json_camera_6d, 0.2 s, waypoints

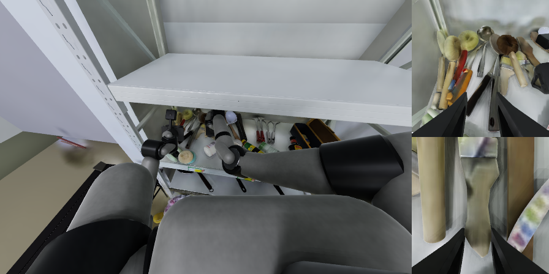R 48 -6 775, -2 43 90, 100 -3 3, 30. L -141 -46 607, 12 -37 92, 99 9 -9, 34. Base. Camera 563, 0 -70 -72
{"right": {"position": [0.048, -0.006, 0.775], "rotation": [-0.038, -0.900, 0.434, 0.999, -0.026, 0.034], "gripper": 0.030}, "left": {"position": [-0.141, -0.046, 0.607], "rotation": [0.052, -0.925, -0.377, 0.991, 0.094, -0.095], "gripper": 0.034}, "base": [0.000, 0.000, 0.000]}

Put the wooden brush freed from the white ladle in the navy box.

{"right": {"position": [0.049, 0.002, 0.761], "rotation": [-0.043, -0.897, 0.440, 0.999, -0.033, 0.030], "gripper": 0.000}, "left": {"position": [-0.141, -0.046, 0.607], "rotation": [0.052, -0.929, -0.366, 0.991, 0.093, -0.096], "gripper": 0.035}, "base": [0.000, 0.000, -0.001]}
